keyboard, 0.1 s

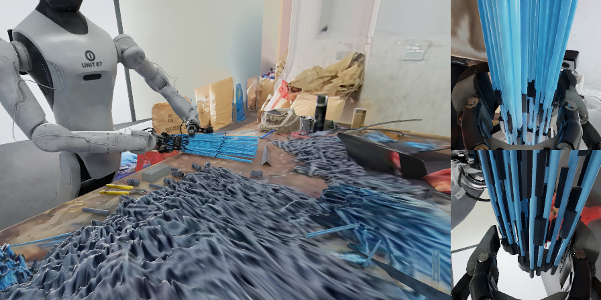R -294 442 1199, 37 35 86, -15 94 -31, 68. L -184 443 1232, 10 26 -96, 2 -97 -26, 69. Camera 473, 0 37 93, 100 0 0

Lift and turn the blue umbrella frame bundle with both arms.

R> x41 L> x42
